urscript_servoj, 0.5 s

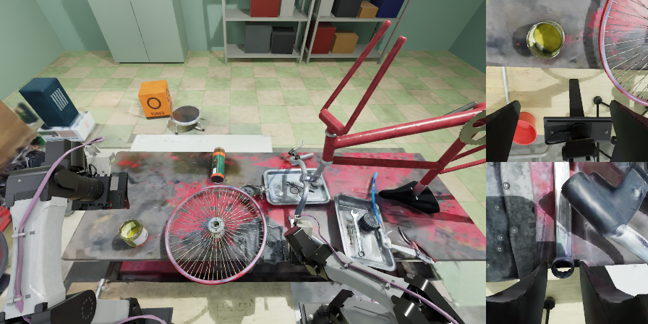R joints 36 70 25 -21 20 35, 200 -234 17, 51 -5 -86, -7 -100 1, 31. L joints 10 85 111 -89 5 9, 269 371 320, 46 0 -89, 0 -100 0, 87. Camera -51 -5 881, 65 -3 -76, -3 -100 1
servoj([0.6214, 1.2206, 0.4359, -0.3598, 0.3435, 0.6158]) # right
rq_move(164) # right
servoj([0.1810, 1.4859, 1.9310, -1.5449, 0.0851, 0.1558]) # left
rq_move(0) # left

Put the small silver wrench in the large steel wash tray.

servoj([0.6208, 1.2206, 0.4359, -0.3598, 0.3377, 0.6158]) # right
rq_move(255) # right
